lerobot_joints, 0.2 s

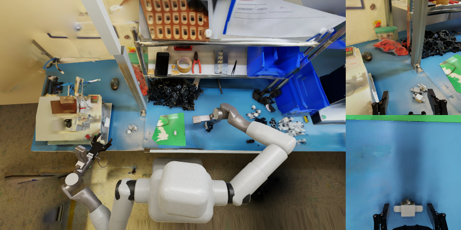R joints 105 46 -130 -99 39 28 47, 398 -188 16, -1 17 -99, 100 9 0, 69. L joints 51 16 -70 -123 -39 21 -67, 258 432 199, 88 -38 -27, -39 -92 2, 70. Camera 72 30 1203, 32 1 -95, 3 -100 -1
{"right_j1.pos": 105.2, "right_j2.pos": 45.5, "right_j3.pos": -130.0, "right_j4.pos": -99.0, "right_j5.pos": 39.1, "right_j6.pos": 28.2, "right_j7.pos": 47.2, "right_grip.pos": 98, "left_j1.pos": 50.5, "left_j2.pos": 15.6, "left_j3.pos": -69.6, "left_j4.pos": -122.9, "left_j5.pos": -38.7, "left_j6.pos": 21.0, "left_j7.pos": -66.8, "left_grip.pos": 100}

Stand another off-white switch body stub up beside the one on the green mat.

{"right_j1.pos": 105.5, "right_j2.pos": 43.4, "right_j3.pos": -130.0, "right_j4.pos": -99.3, "right_j5.pos": 38.7, "right_j6.pos": 32.0, "right_j7.pos": 47.4, "right_grip.pos": 99, "left_j1.pos": 50.5, "left_j2.pos": 15.6, "left_j3.pos": -69.6, "left_j4.pos": -122.9, "left_j5.pos": -38.7, "left_j6.pos": 21.0, "left_j7.pos": -66.8, "left_grip.pos": 100}
